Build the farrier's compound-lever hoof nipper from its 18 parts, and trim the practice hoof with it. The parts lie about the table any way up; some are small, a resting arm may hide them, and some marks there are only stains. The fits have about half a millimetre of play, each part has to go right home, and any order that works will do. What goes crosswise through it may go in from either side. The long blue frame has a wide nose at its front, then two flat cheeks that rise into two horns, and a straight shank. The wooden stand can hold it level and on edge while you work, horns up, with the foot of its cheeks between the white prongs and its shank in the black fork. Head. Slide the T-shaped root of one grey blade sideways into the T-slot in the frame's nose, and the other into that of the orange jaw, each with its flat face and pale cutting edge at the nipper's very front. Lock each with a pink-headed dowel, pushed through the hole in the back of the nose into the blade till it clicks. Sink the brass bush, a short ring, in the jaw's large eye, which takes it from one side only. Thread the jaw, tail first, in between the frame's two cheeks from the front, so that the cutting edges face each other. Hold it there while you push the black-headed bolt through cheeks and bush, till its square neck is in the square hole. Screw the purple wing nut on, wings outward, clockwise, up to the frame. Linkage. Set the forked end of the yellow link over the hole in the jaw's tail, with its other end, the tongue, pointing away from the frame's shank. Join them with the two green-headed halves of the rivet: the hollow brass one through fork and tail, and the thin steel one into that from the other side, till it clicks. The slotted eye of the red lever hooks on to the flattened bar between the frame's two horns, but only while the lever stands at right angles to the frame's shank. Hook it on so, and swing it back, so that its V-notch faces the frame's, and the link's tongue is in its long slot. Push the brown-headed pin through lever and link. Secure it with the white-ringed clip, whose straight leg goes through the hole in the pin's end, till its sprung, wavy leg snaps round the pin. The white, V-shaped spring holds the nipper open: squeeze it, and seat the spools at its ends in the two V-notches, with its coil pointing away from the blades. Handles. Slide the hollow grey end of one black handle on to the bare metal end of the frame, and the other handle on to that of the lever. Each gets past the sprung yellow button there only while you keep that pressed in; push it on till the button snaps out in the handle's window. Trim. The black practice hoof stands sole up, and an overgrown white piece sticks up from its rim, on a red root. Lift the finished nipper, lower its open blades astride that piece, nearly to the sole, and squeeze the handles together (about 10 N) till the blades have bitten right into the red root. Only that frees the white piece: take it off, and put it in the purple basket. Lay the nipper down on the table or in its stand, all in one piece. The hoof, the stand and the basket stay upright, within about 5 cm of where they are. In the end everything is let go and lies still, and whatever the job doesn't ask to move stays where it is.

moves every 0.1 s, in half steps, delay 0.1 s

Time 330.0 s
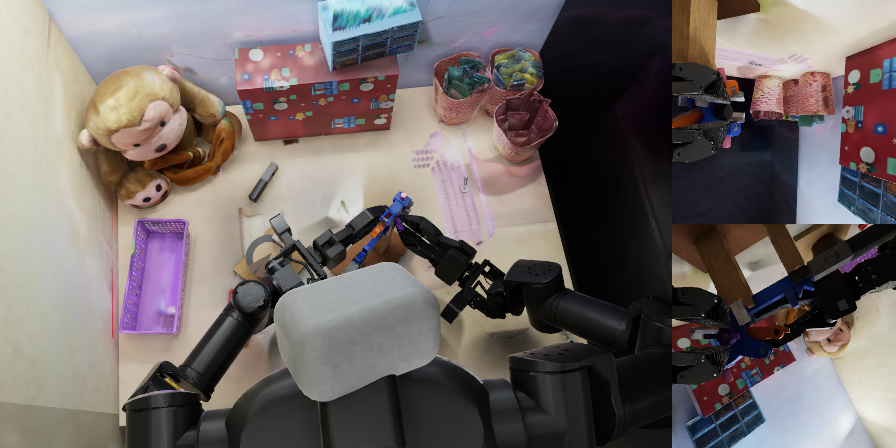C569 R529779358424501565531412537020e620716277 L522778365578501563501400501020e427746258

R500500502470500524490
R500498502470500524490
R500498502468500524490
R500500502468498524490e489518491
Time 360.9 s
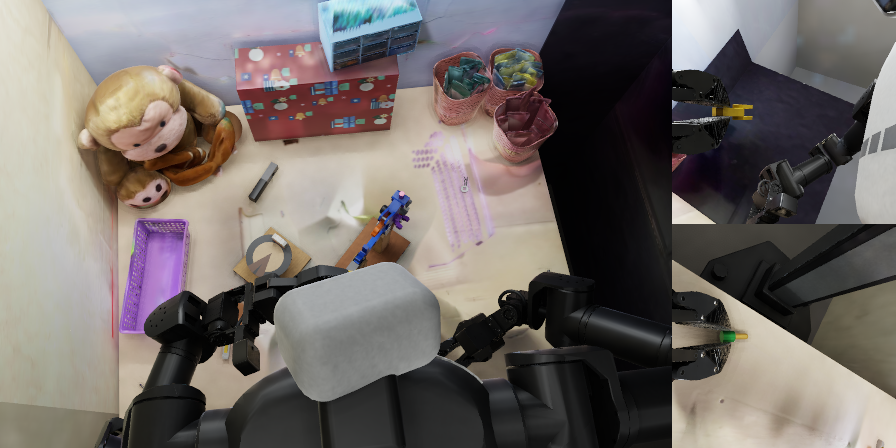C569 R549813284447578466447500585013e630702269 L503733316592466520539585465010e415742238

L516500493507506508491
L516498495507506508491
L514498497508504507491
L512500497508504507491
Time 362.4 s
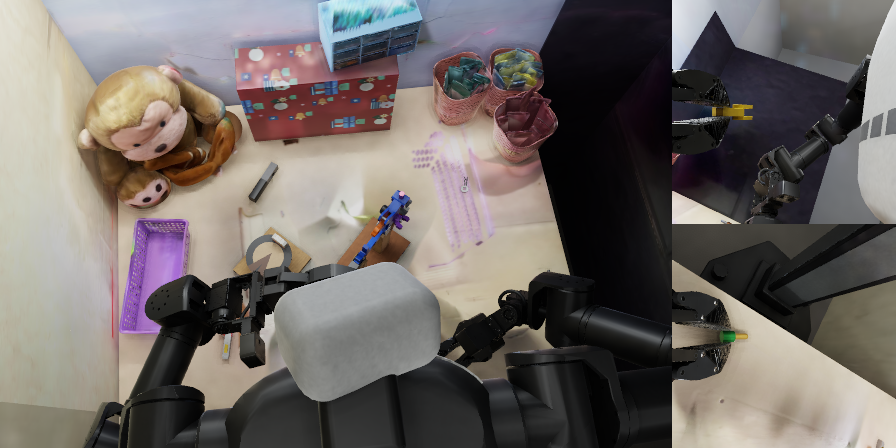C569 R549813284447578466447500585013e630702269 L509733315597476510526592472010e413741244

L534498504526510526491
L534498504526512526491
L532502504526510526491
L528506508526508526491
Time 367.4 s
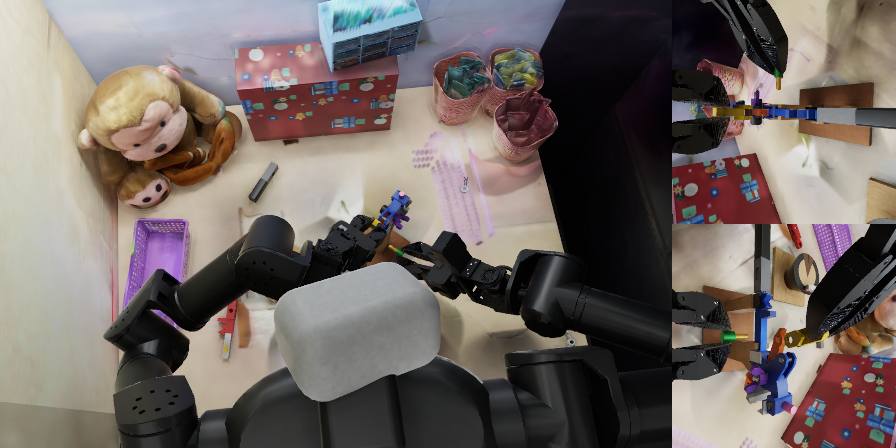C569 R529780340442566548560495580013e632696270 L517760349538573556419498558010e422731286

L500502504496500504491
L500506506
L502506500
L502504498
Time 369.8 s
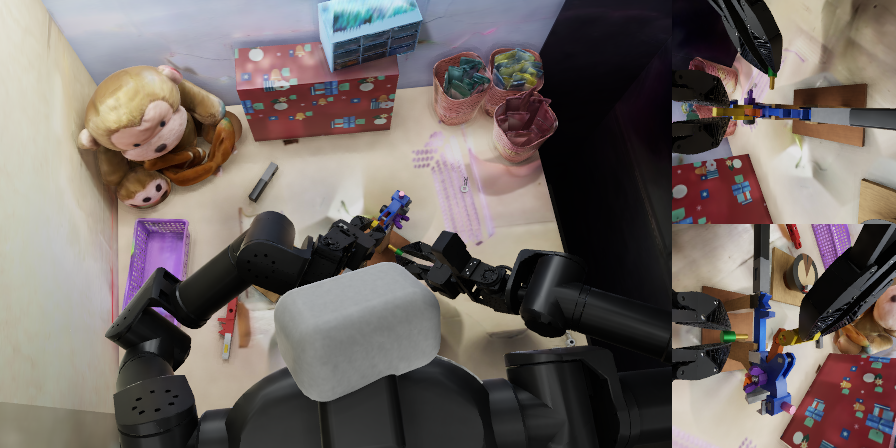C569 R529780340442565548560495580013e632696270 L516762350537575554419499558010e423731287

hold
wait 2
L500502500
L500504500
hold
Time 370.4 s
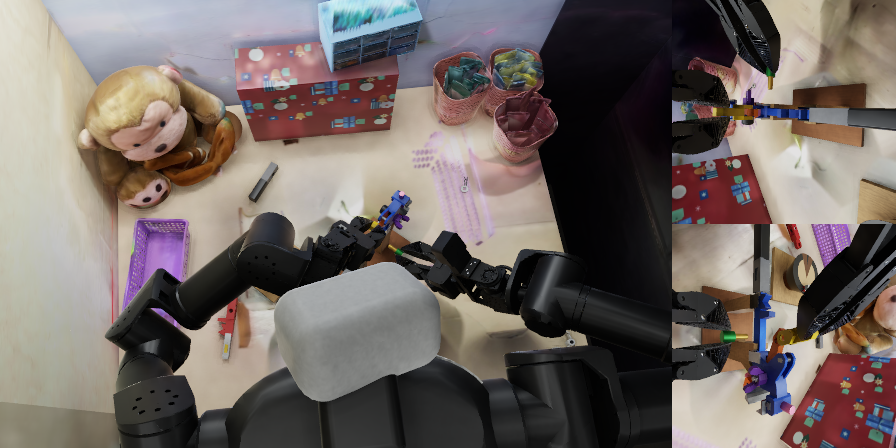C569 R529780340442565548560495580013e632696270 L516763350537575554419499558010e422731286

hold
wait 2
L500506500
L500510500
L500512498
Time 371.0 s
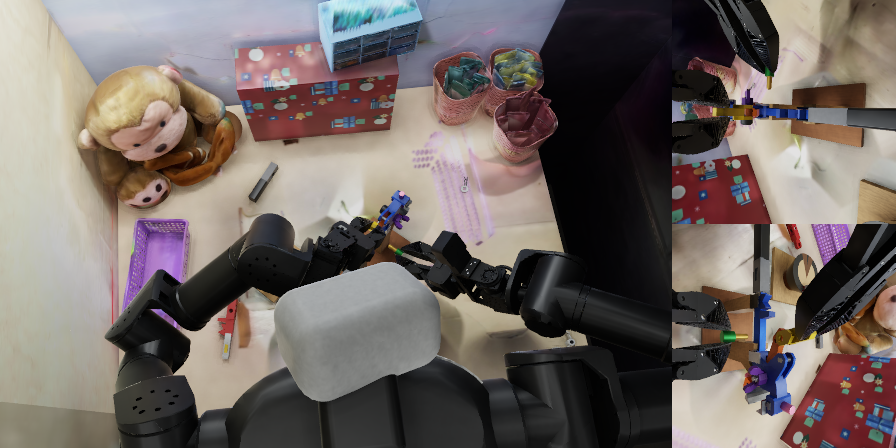C569 R529780340442565548560495580013e632696270 L517763350538575555419499558010e422731286

L500512500
L500512500
L498512500
L498514498
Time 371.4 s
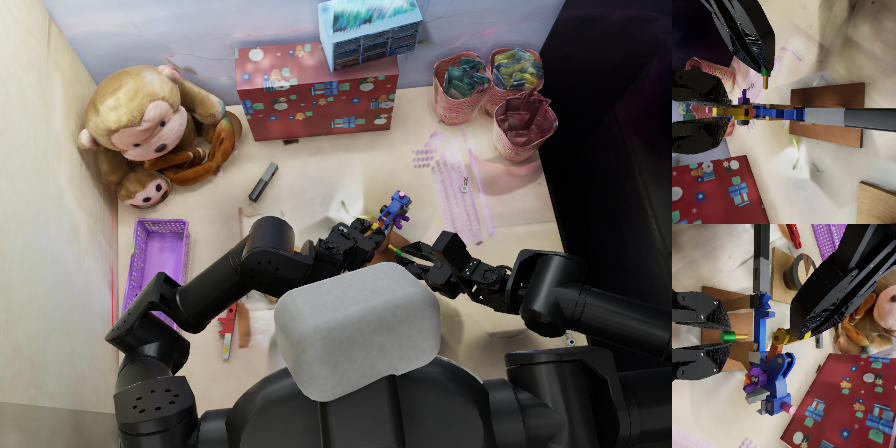C569 R529780340442565548560495580013e632696270 L517765350538575555419498558010e422732285

L498514500
L498514500
L498514500
L498516500
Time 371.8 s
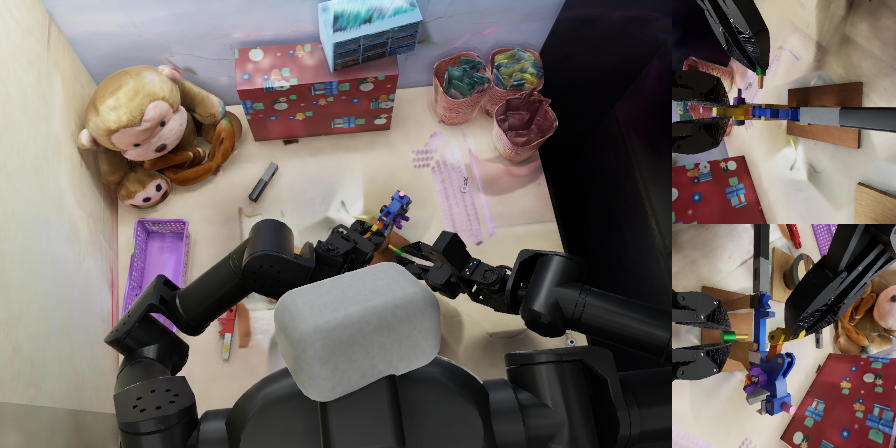C569 R529780340442565548560495580013e632696270 L517767350538575555419499558010e422732284

L498514500
L498514500
L498514500
L498514500
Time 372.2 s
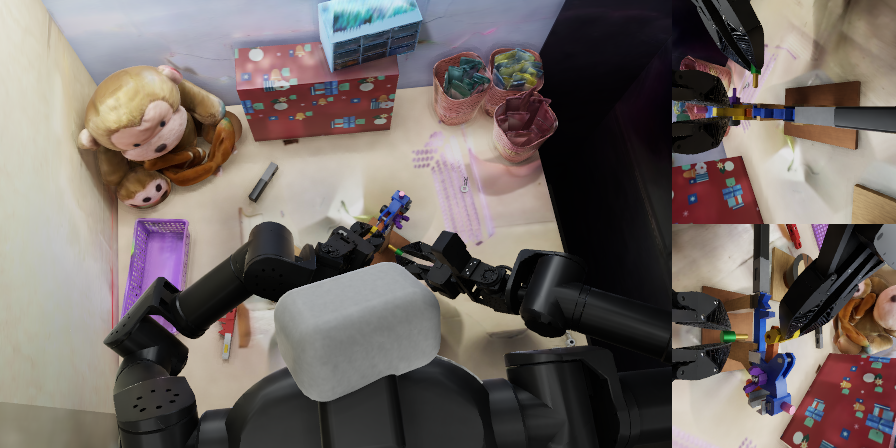C569 R529780340442565548560495580013e632696270 L517770350538575555419499558010e421733283

L498514500
L498516500
L498516500
L498510500
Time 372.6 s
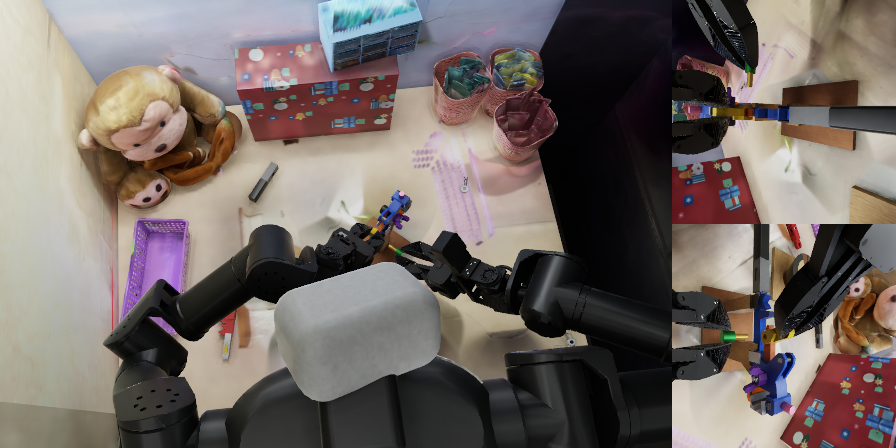C569 R529780340442565548560495580013e632696270 L517772350538575555419499558010e421733282

L498504500
L500500500
hold
hold
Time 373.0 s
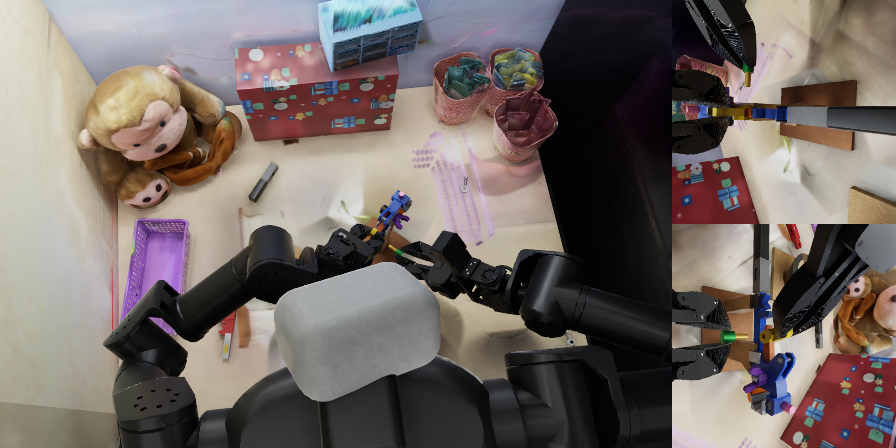C569 R529780340442565548560495580013e632696270 L517772350538575555419499558010e421733282

hold
L498498502
L498494502498498504491
L498494502
L500496504
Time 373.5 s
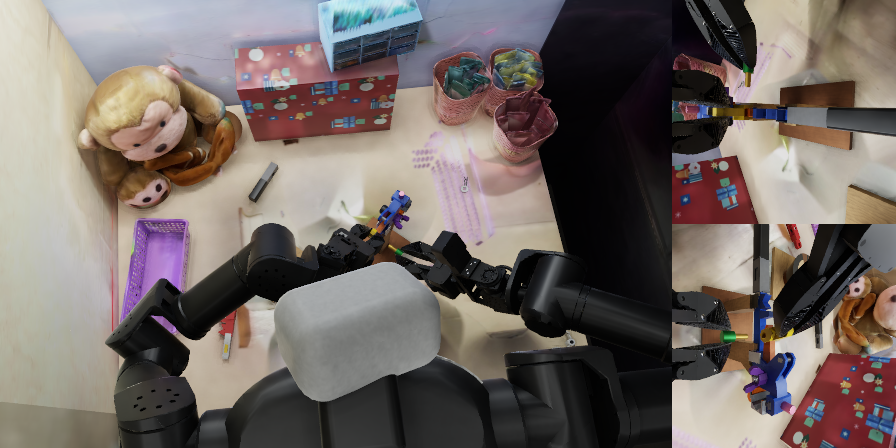C569 R529780340442565548560495580013e632696270 L516772349536576554418498558010e422733283

hold
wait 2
R494498506
R489496509
R487492513502502500490
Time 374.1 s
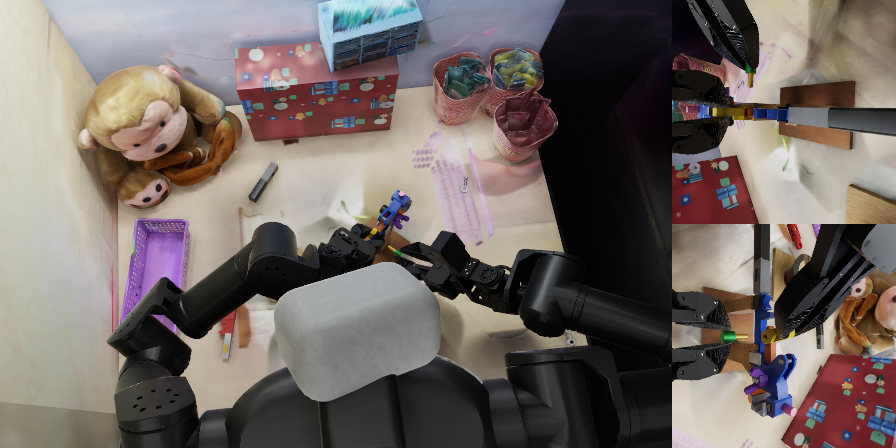C569 R528780340442566548560495580013e632697271 L516772349536576554418498558010e422733283

R493494510
R494494506
R493496508
R491494509
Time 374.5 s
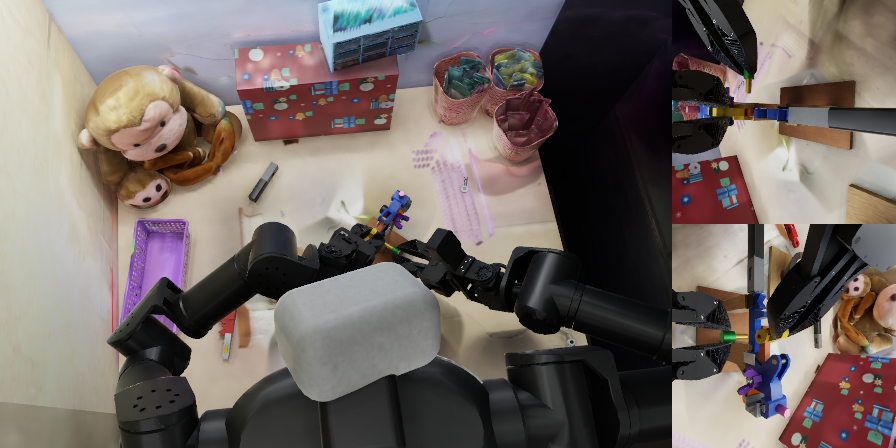C569 R526780341442566548560495580013e631699271 L516772349536576554418498558010e422733283

R491494511
R493494512
R495496508
R500498506
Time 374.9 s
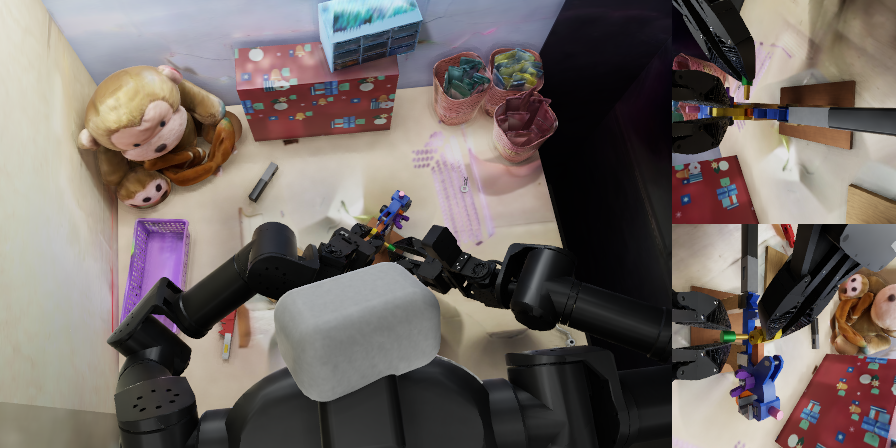C569 R525779342442566548560495580013e630700272 L516772349536576554418498558010e422733283

hold
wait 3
R502500504498502498490 L502500504
R502500506496504496490 L502500504
R498496506
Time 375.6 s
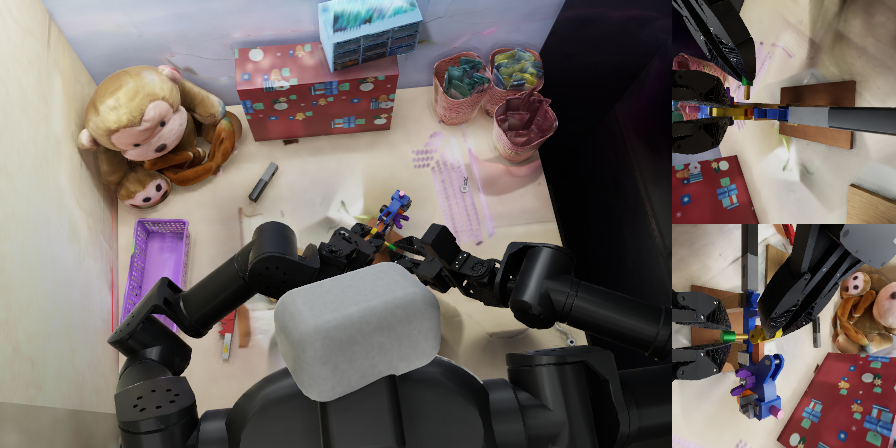C569 R525779343443567548561495579013e630701272 L517772350536576554418498557010e423733283

R496496502
hold
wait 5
R496500502500498500490
R494498504500496500490
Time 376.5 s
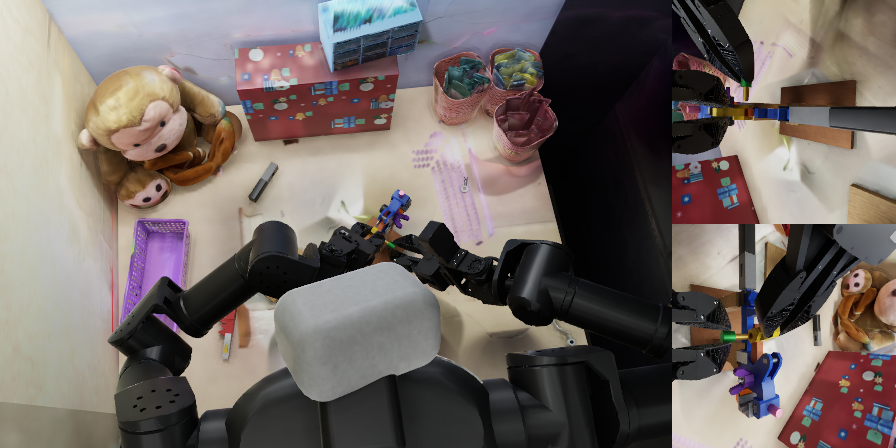C569 R524779343444567548561495579013e629702273 L517772350536576554418498557010e423733284

R494498504
R498502506
R498502506
R498502506
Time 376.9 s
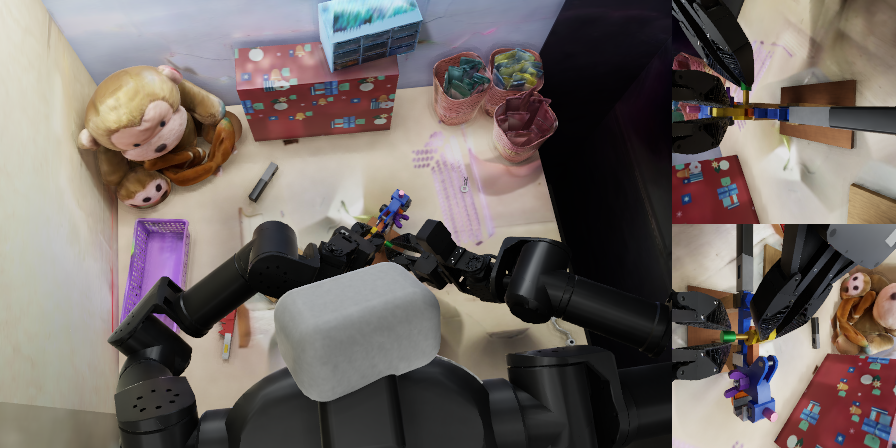C569 R523779344443567547560495580013e629703274 L517772350536576554418498557010e423733284

R498500504
R496500504
hold
hold
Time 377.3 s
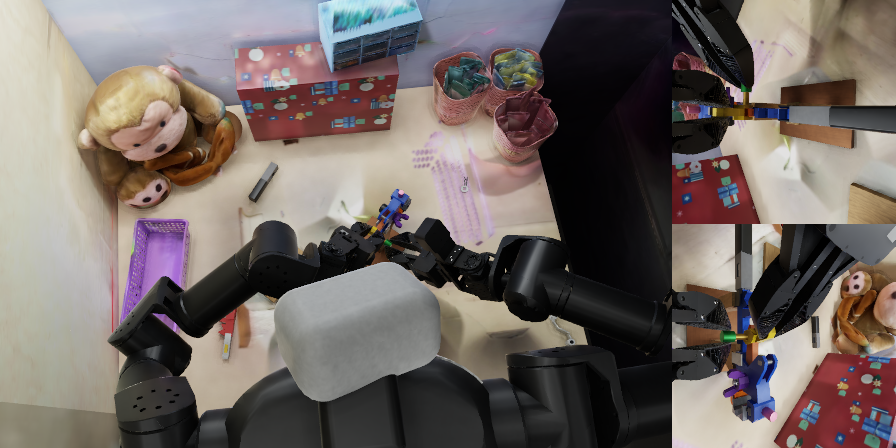C569 R523779345443567547560495580013e628703274 L516772350536576554418498557010e423733284

hold
hold
R496500502
R494500506
R492500507
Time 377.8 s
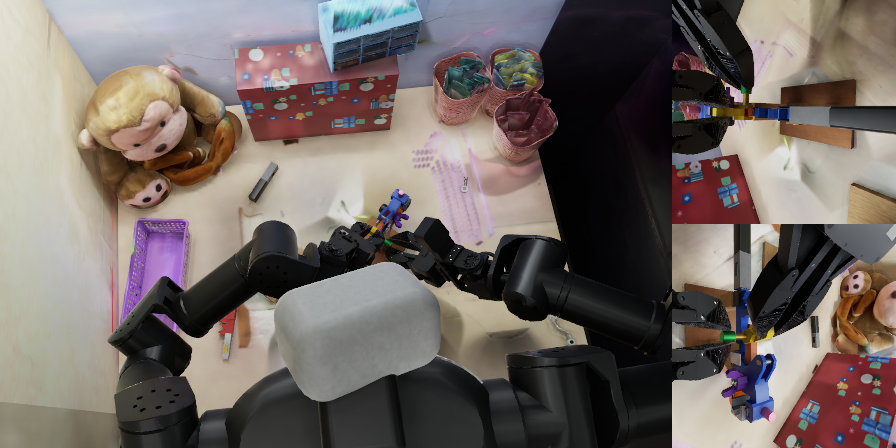C569 R522779345443567548560495579014e628704274 L516772350536576554418498557010e423733284

R492500507
R500500500
R500500500
hold
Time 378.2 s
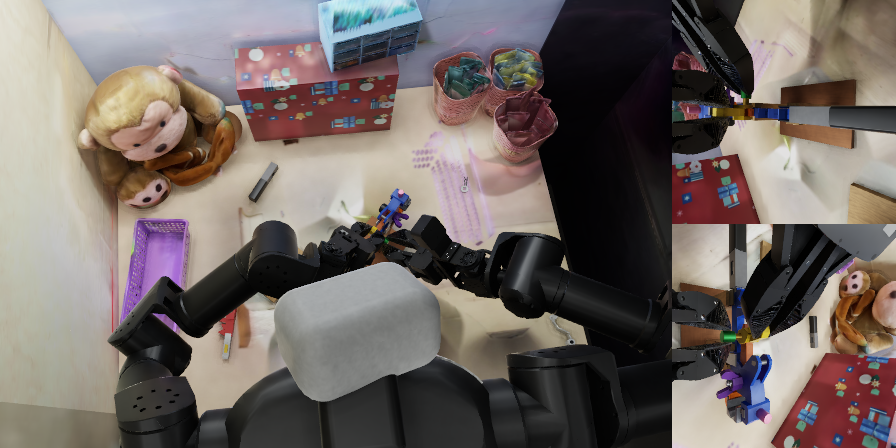C569 R521779346443567548560495580014e627705275 L516772350536576554418498557010e423733284

hold
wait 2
R502502500
R498500504
R494500506
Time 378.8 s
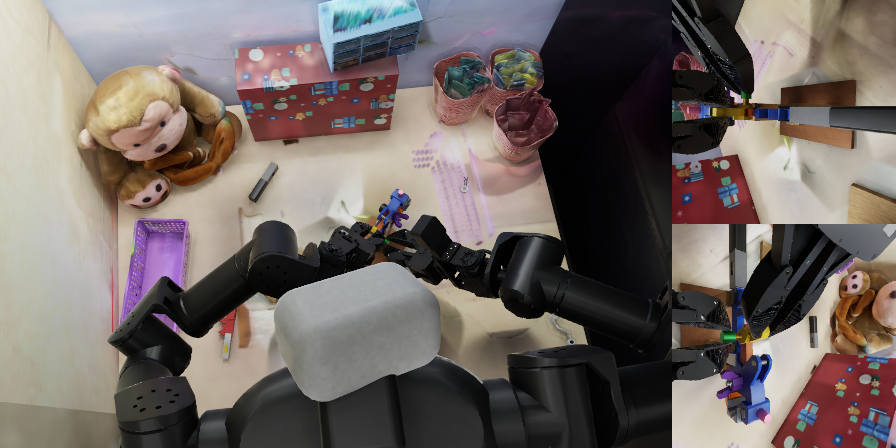C569 R521779346443567547560495580014e627705275 L516772350536576554418498557010e423733284

R494500506
R494500506
R493500508
R494500506
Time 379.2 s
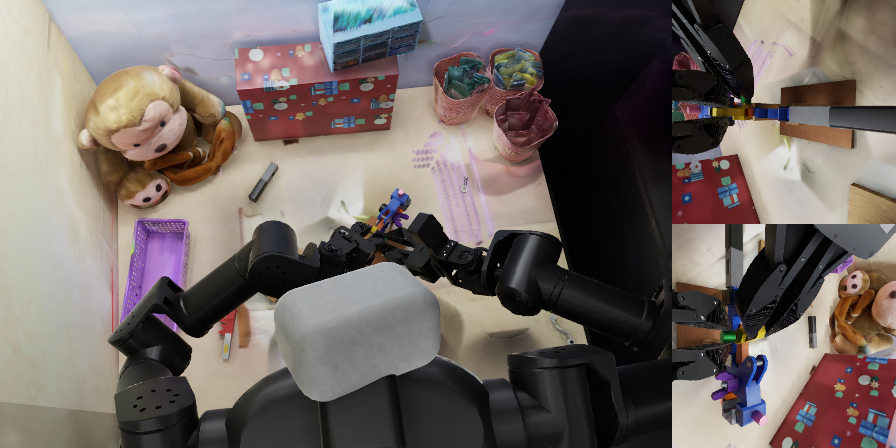C569 R520779347443567547560495580014e626707276 L516772350536576554418498557010e423733284

R498500504
R500500500
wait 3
L502500500498500500515
R502500500 L502500500498500500515
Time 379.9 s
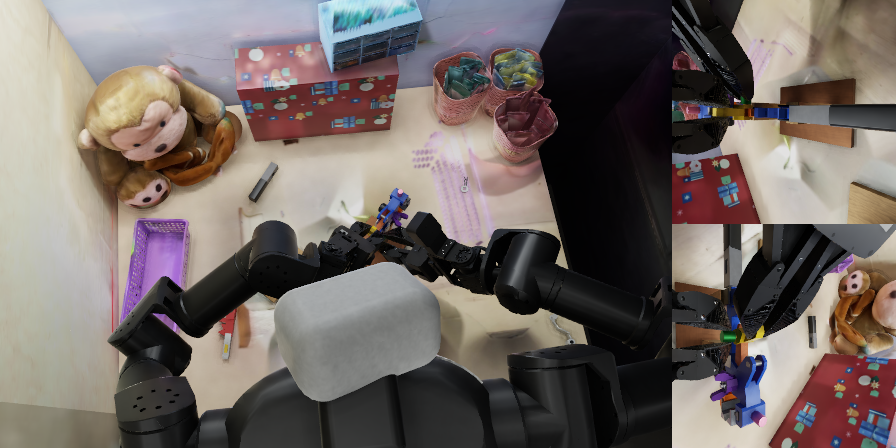C569 R519779347443567547560495580013e626707276 L516772350535576554418498557010e423733284

L502500500500502500513
R504502498 L498502502502500500505
R504502498 L496500502
hold
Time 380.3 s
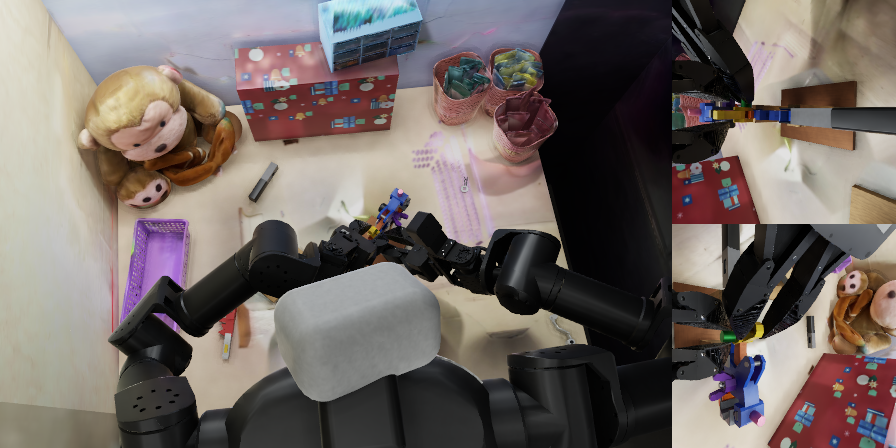C569 R519779348443567548560495580013e626707276 L517771350536576554418498558023e423733284

hold
hold
hold
hold
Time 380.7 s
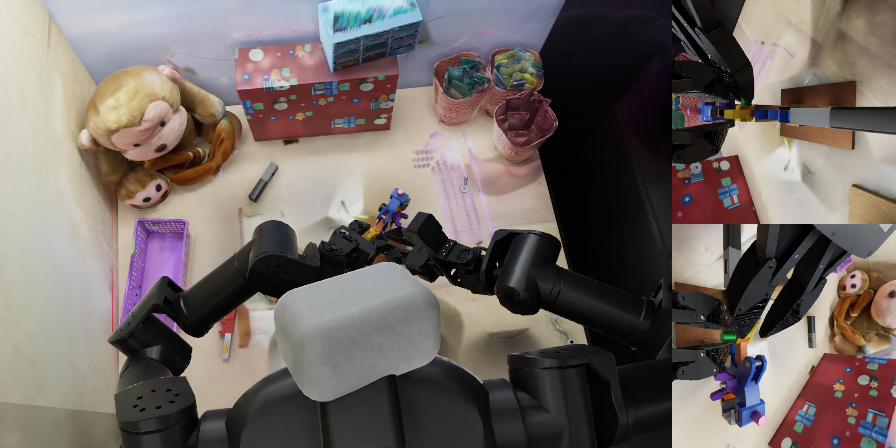C569 R520779347443567548560495580013e626707276 L517771350536576554418498557023e423733284

hold
L489478485
L478454469
L473428458498506494508
L473414454495514488508
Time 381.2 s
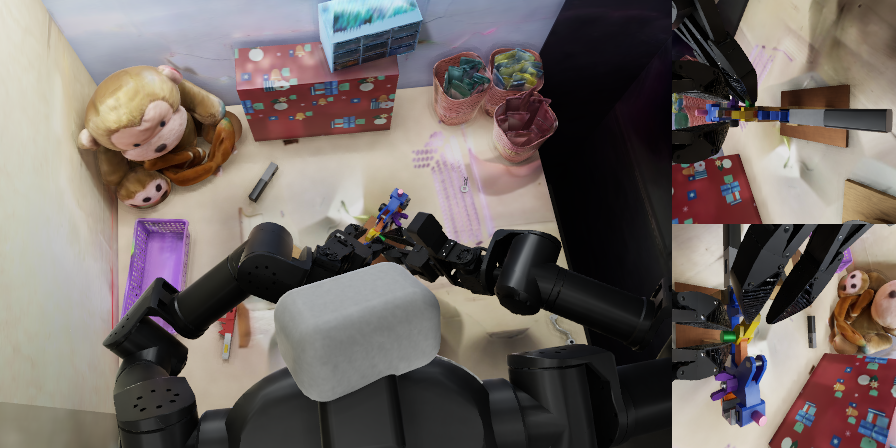C569 R520779347443567547560495580013e626707276 L514766345537576553419500558024e420732283

L485404487493516482507
L501400518493518478500
L510402539496514476500
L509406545497512478500
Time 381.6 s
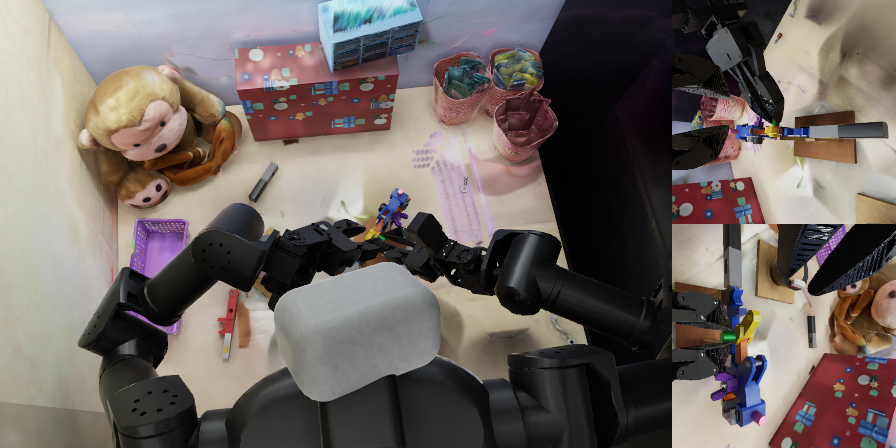C569 R520779347443567547560495580013e626707276 L514747341555573541428515568031e414726286

L499416522498510472500
L488420501498510466500
L481448489498504466500e455510449
L483462489498498464500e458522431
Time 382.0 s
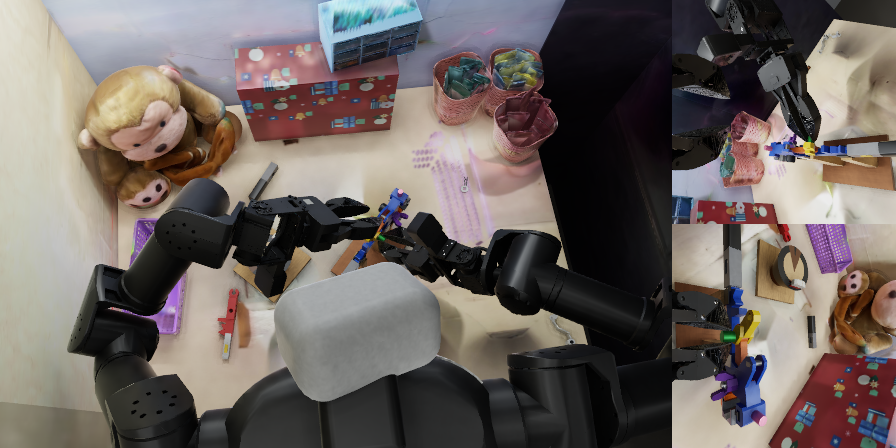C569 R520779347443567547560495580014e626707276 L515731343573560534440531573032e410724285

L483492483498492466500
L483510487498486468500
L479530491494480472500
L470542496492474473500
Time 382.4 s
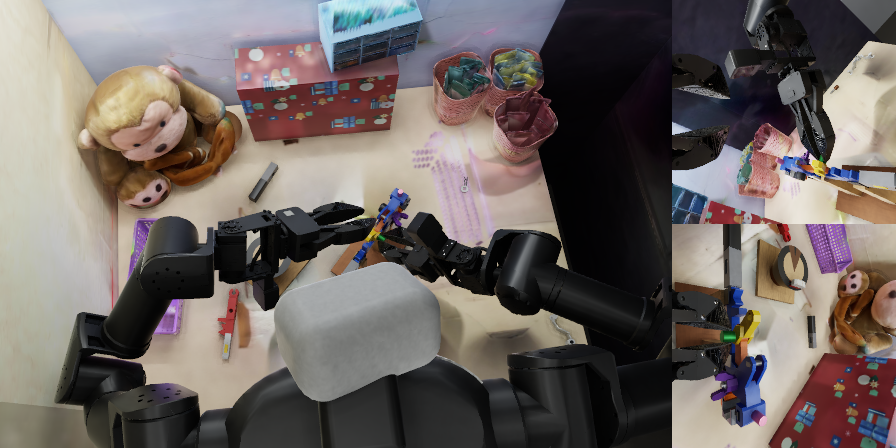C569 R520779347443567547560495580014e626707276 L512729341582541539444545570032e405732267

L462554500489470479500
L456562499487468483500
L472538498493482490500
L472538496492484493500
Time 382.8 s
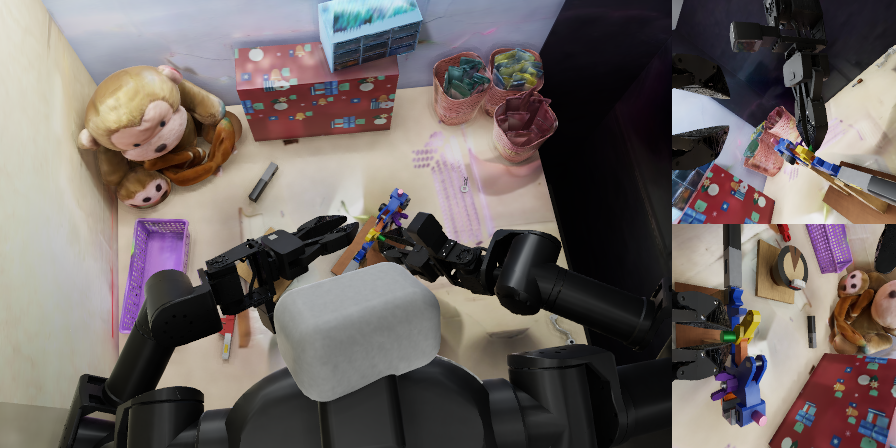C569 R520779347443567547560495580014e626707276 L504739342578533553439557555032e406737245

L458542505492476493500
L464544500490478493500
L464542496490480495500
L454546497490476497500
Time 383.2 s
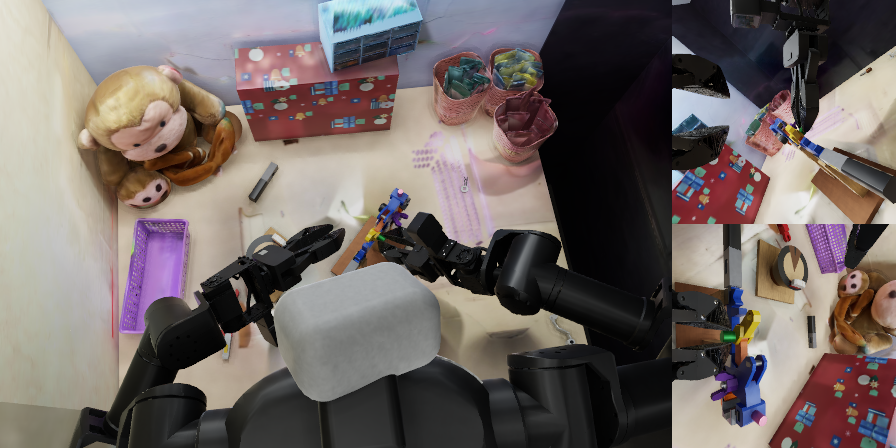C569 R520779347443567547560495580014e626707276 L497747342571532562434562543032e408737232

L452550495488476497500
L453548489488478497500
L447548487490480499500
L445550482490480501500
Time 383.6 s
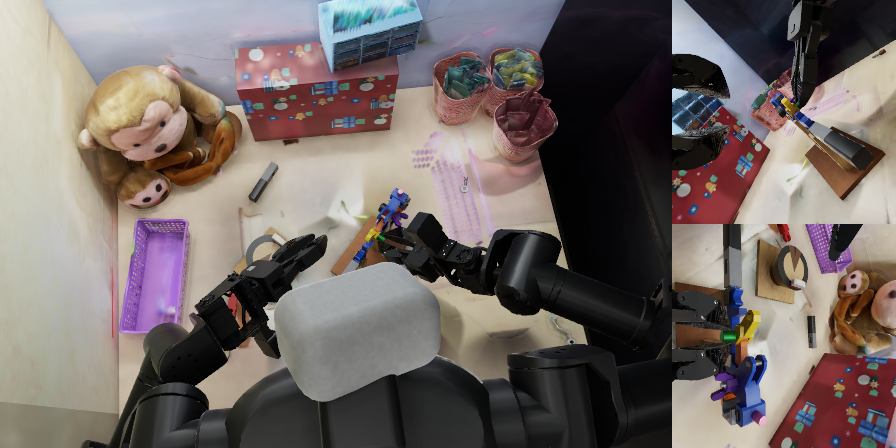C569 R520779347443567547560495580014e626707276 L488756341561536570430565528032e410736221

L445548480490480501500e520486443
L445548476490482501500e522484443
L445546476490482501500
L465528486494488500500
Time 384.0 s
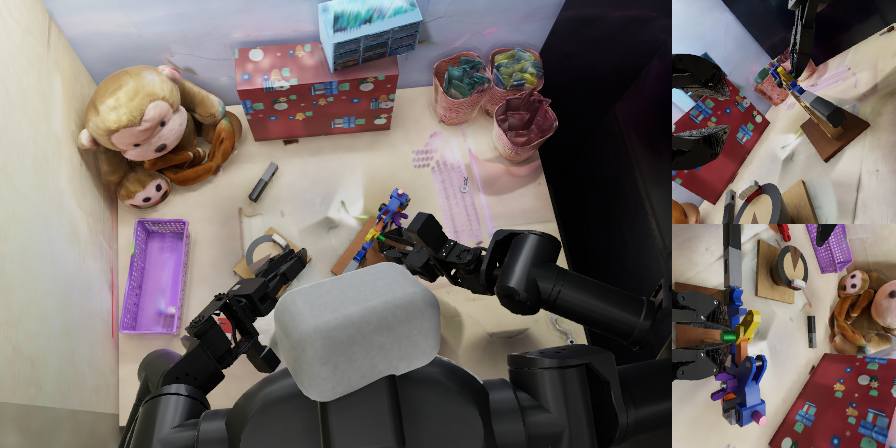C569 R520779347443567547560495580014e626707276 L477765337552542575426566514032e413733210

L465526480494488500500
L452532471492486501500
L444542460490486503500
L465524478496490502500
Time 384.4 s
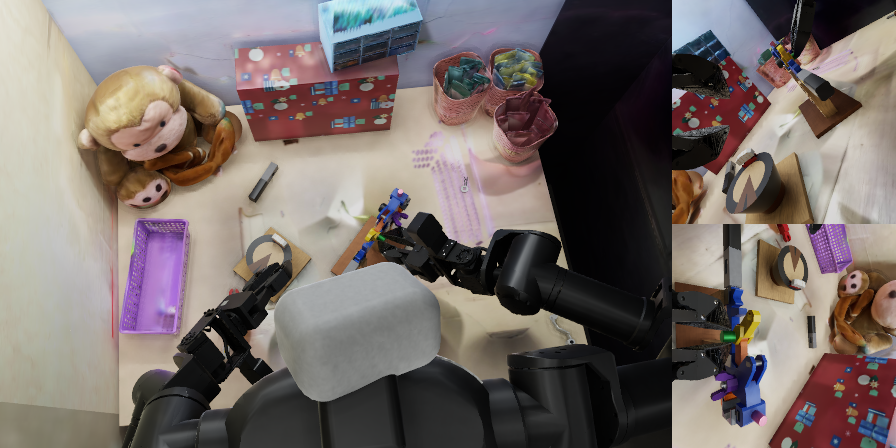C569 R520779347443567547560495580014e626707276 L469772332545546577425566505032e414729202

L466522474496492502500
L454526465494490502500
L445536456492488503500
L464522472494492504500
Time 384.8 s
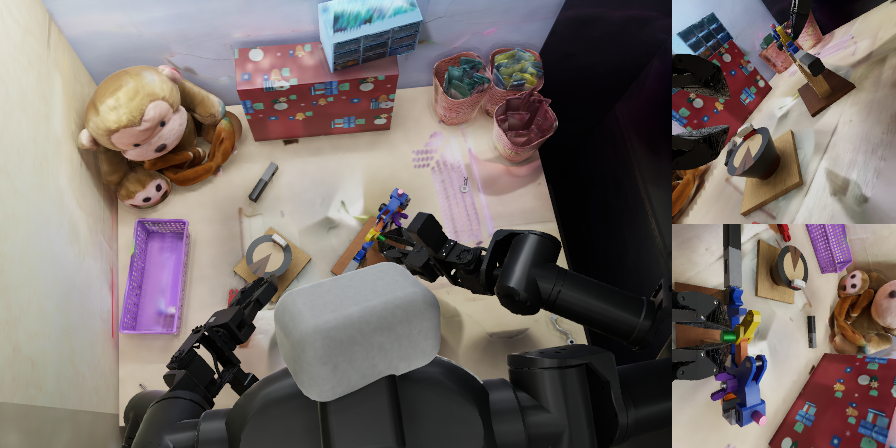C569 R520779347443567547560495580014e626707276 L461777326539549578424565498032e415723195

L464524470494492504500
L454526463494488504500
L445534454492486503500
L464524470494492502500
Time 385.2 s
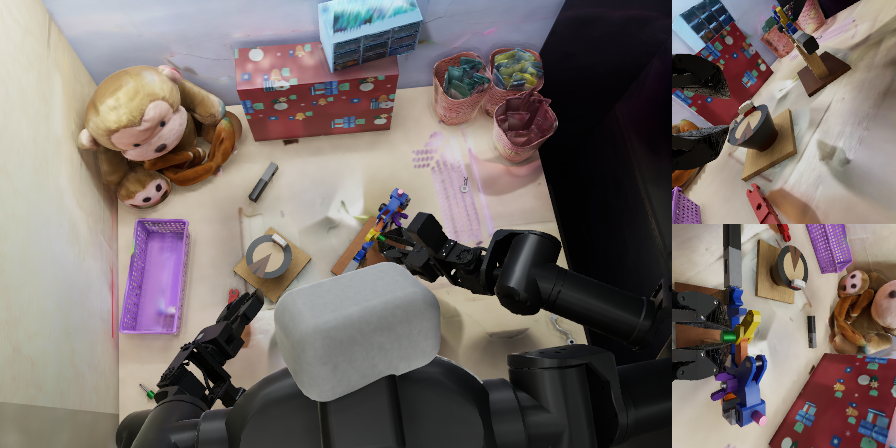C569 R520779347443567547560495580014e626707276 L453781320533553578423563490032e417718189

L462524469494492502500
L454526463494488504500
L445534450490486505500
L466522468494492504500
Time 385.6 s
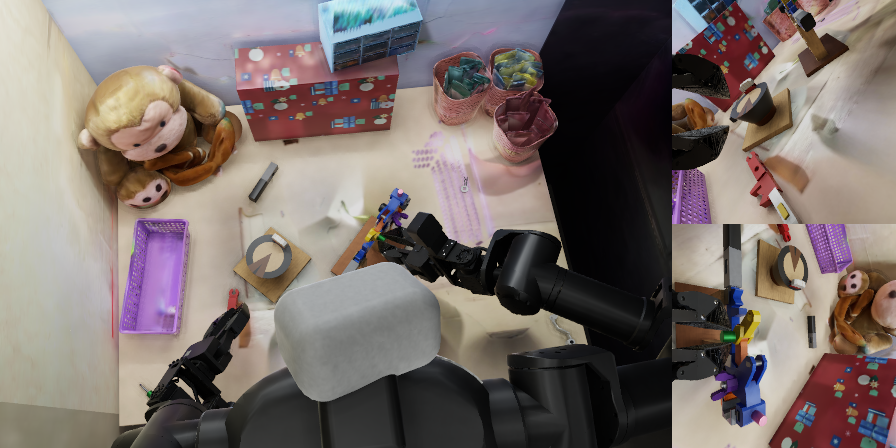C569 R520779347443567547560495580014e626707276 L445786313527557578422561482032e419713185

L462520467494492504500
L453522459492488503500
L443530448490484505500
L464518466494490504500
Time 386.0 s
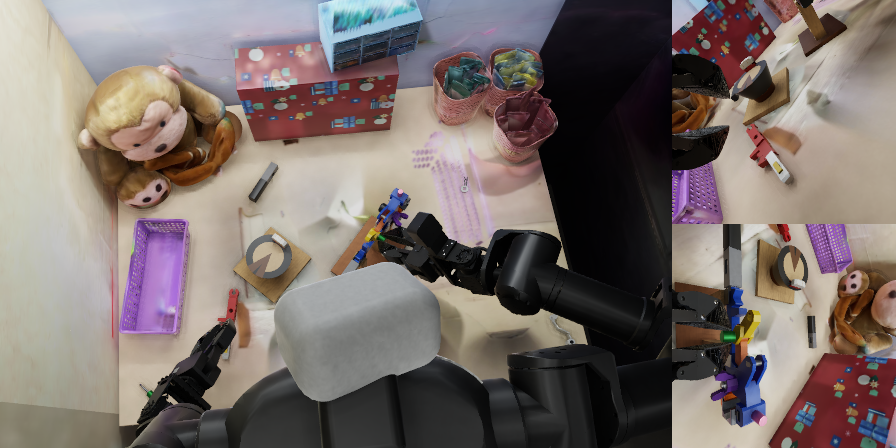C569 R520779347443567547560495580014e626707276 L437790305520561577422557474032e421708181

L466518466492490503500
L455522459492488505500
L445528448490486507500
L464520464492490505500
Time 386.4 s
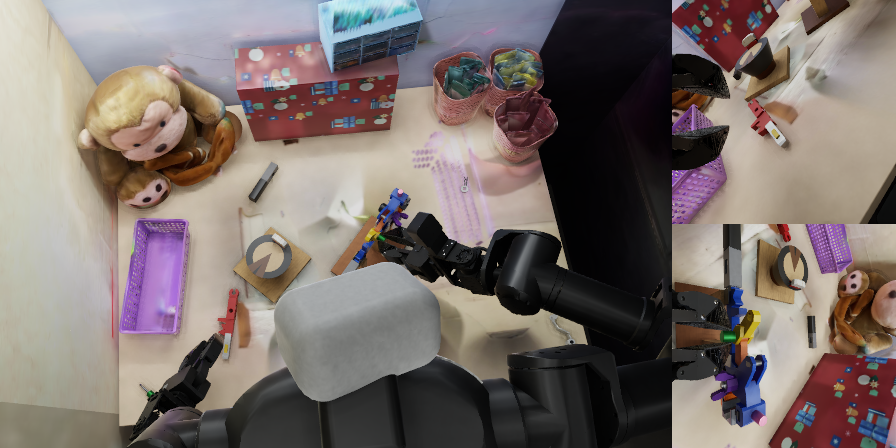C569 R520779347443567547560495580014e626707276 L429794298512566574423553466032e424704177

L464516464492490505500
L455516455490486507500
L445522444485482511500
L464514464490488507500e494476494
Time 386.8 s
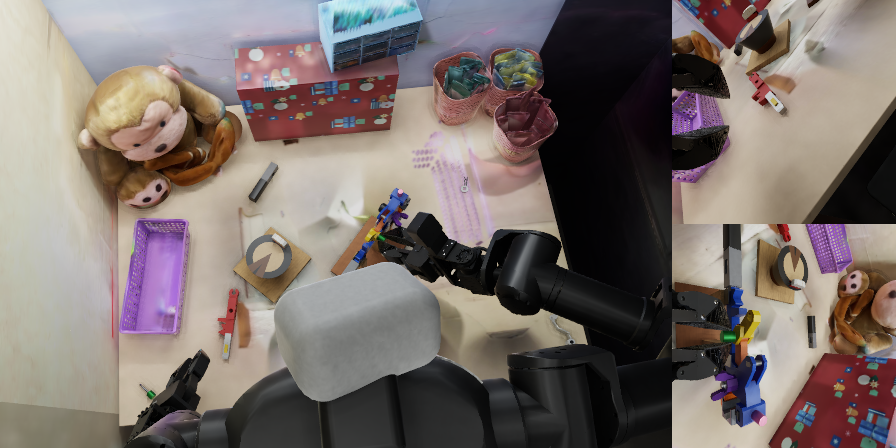C569 R520779347443567547560495580014e626707276 L421798289503571570424547456032e426700175

L466512464490488507500e488474495
L461516451487486509500
L459518447485484509500
L459516451483484511500
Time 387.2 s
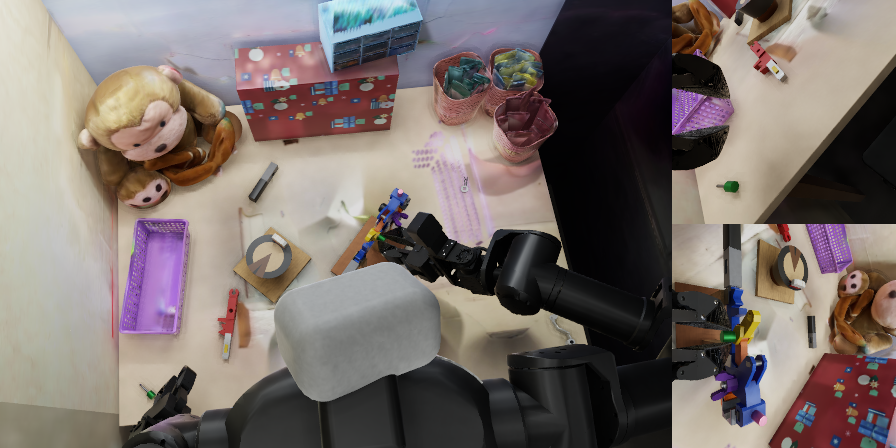C569 R520779347443567547560495580014e626707276 L413801281492576564426538445032e427695173

L461510459485484513500e498486496
L470506468487486511500e492486499
L485506477492492505500
L489506483492492507500
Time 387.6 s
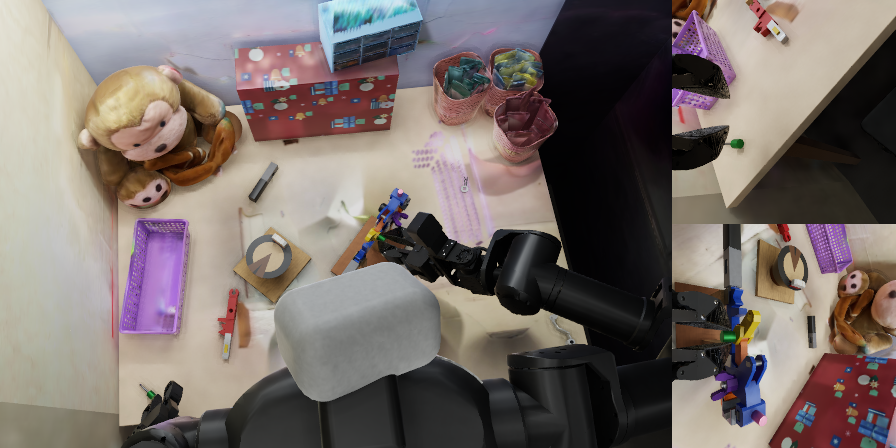C569 R520779347443567547560495580013e626707276 L405803273479581554429526434032e427693173

L485506483489490509500
L491504487492490507500e490500503
L493502492494492506500e482498505
L497504492494496504500
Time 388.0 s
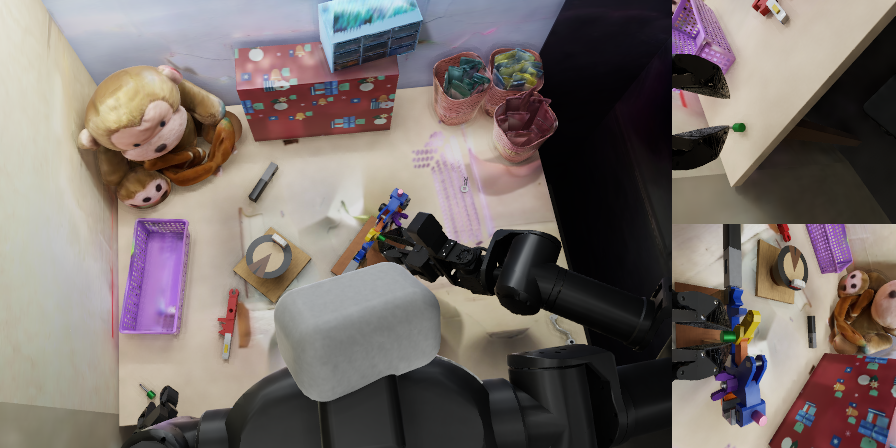C569 R520779347443567547560495580013e626707276 L402804270470583547433517428032e427693173

L498502494
L496502496493494508500
L492504493487490511500
L498504498487488511500e495526510
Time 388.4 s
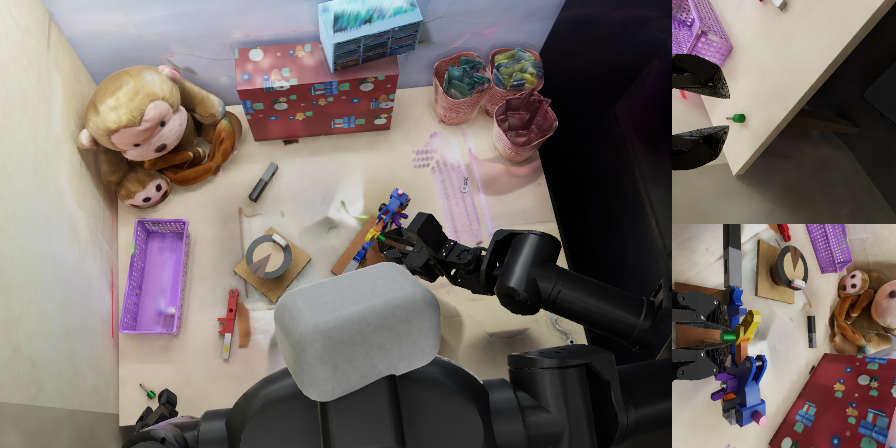C569 R520779347443567547560495580013e626707276 L400804268464584541435509425032e426694173

L498502500491492509500e489520509
L504502504
hold
hold
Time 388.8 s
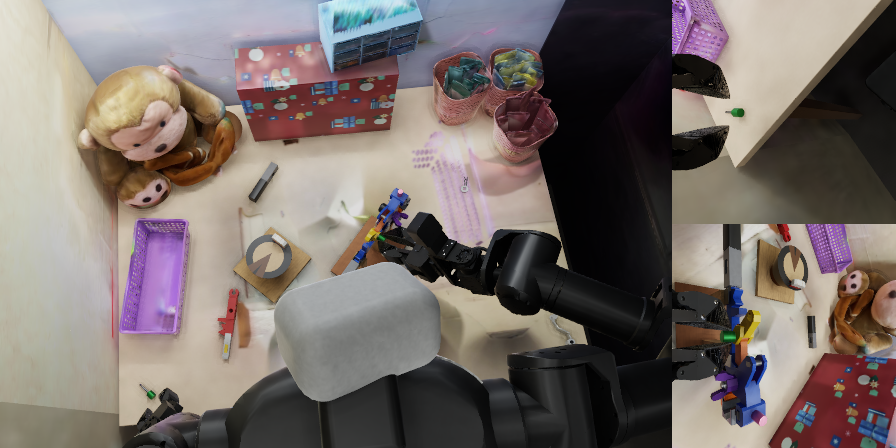C569 R520779347443567547560495580013e626707276 L400805267459584535438502421032e425698175

hold
L487516511
L477528519498500502500
L475526518
L481522515
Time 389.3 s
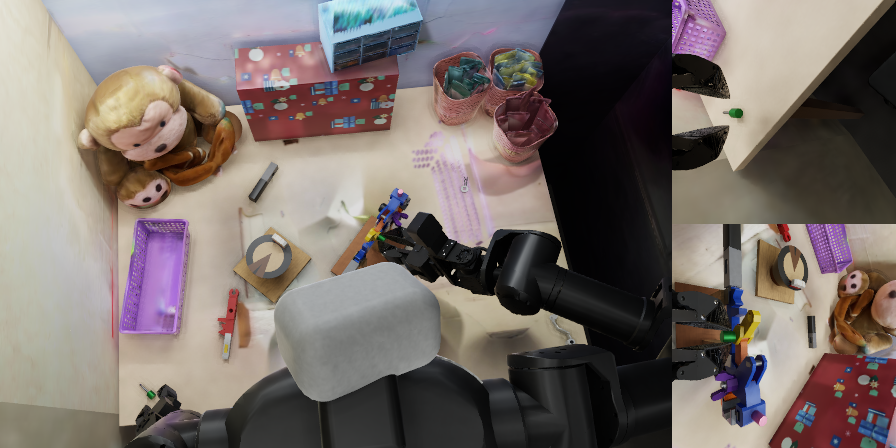C569 R520779347443567547560495580014e626707276 L398808269458584534438501421032e424701177

L485522509
L490522507
L494518506
L496514504
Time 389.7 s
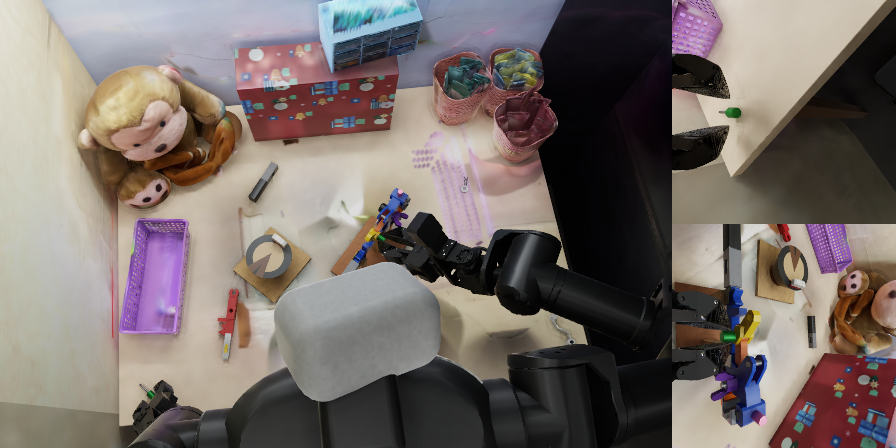C569 R520779347443567547560495580014e626707276 L395812272457584534438501421032e422705179

L496514504
L498510502
L498510502
L498510502
